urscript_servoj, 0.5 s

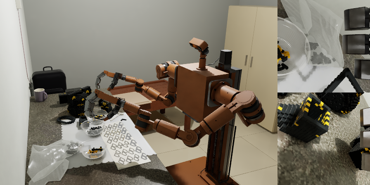R joints 83 -71 -28 -98 96 29 -52, 421 -744 138, 33 39 -86, -33 90 28, 75, tips -131 -44 139, -176 -129 132, -155 -159 128, -130 -185 116. L joints -142 -102 -36 58 -100 5 -82, 646 -136 178, 35 20 -91, 93 0 36, 44, tips -133 58 130, -150 119 119, -113 135 124, -88 160 115. Torso joints 437. Base. Head -9 43. Camera 1021 1279 868, -38 -86 -34, -91 41 0
servoj([1.4438, -1.2458, -0.4967, -1.7105, 1.6741, 0.4988, -0.9068]) # right
rq_move(87) # right
set_thumb([-0.131, -0.044, 0.139]) # right
set_index([-0.176, -0.129, 0.132]) # right
set_middle([-0.155, -0.159, 0.128]) # right
set_ring([-0.130, -0.185, 0.116]) # right
servoj([-2.4713, -1.7886, -0.6272, 1.0210, -1.7495, 0.0960, -1.4246]) # left
rq_move(161) # left
set_thumb([-0.133, 0.058, 0.130]) # left
set_index([-0.150, 0.119, 0.119]) # left
set_middle([-0.113, 0.135, 0.124]) # left
set_ring([-0.088, 0.160, 0.115]) # left
set_torso([0.437])
set_base([0.000, 0.000, 0.0000])
set_head([-0.1489, 0.7501])

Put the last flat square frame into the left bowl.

rq_move(89) # right
set_index([-0.176, -0.129, 0.133]) # right
set_ring([-0.130, -0.184, 0.116]) # right
servoj([-2.5911, -1.6895, -0.8327, 0.8890, -1.4496, -0.3595, -1.6883]) # left
rq_move(164) # left
set_thumb([-0.132, 0.057, 0.131]) # left
set_base([0.000, 0.000, -0.0004])
